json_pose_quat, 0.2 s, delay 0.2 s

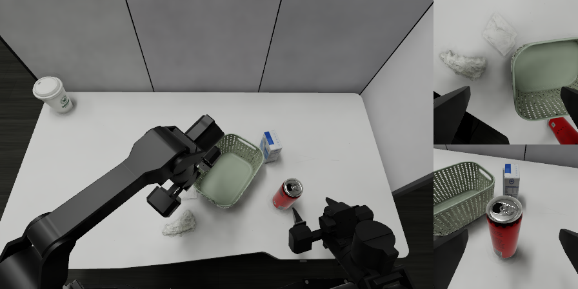R 214 -246 176, 82 23 -53, 27 -96 0, 86. L 274 47 185, 14 -8 -99, 75 -65 15, 86. Camera 61 -5 791, 47 -2 -88, -1 -100 2
{"right": {"position": [0.214, -0.246, 0.176], "rotation": [0.065, -0.868, -0.118, -0.479], "gripper": 0.086}, "left": {"position": [0.274, 0.047, 0.185], "rotation": [0.063, 0.906, 0.416, 0.046], "gripper": 0.086}}

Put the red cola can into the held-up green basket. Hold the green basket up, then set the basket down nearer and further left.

{"right": {"position": [0.214, -0.246, 0.177], "rotation": [0.065, -0.867, -0.118, -0.479]}, "left": {"position": [0.267, 0.026, 0.175], "rotation": [0.076, 0.889, 0.451, 0.006]}}
